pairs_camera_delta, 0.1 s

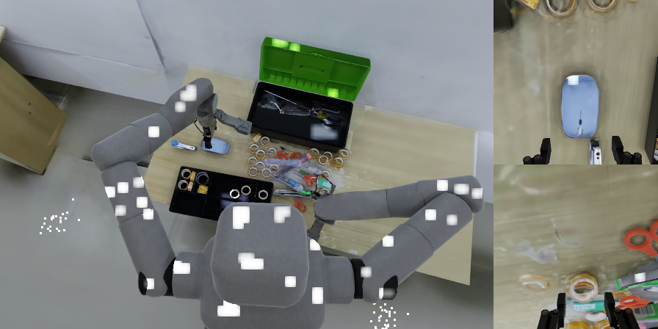R 279 121 1190, 17 -1 99, -91 -38 15, 43. L -130 -104 1219, 2 33 94, -20 93 -32, 69. Camera 1211, -2 -33 -94

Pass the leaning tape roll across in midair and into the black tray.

R: position x=+1 y=+1 z=+8 rotation rx=-0.1 ry=+0.0 rz=+0.0 grip=+1 | L: position x=+0 y=+0 z=+0 grip=+1
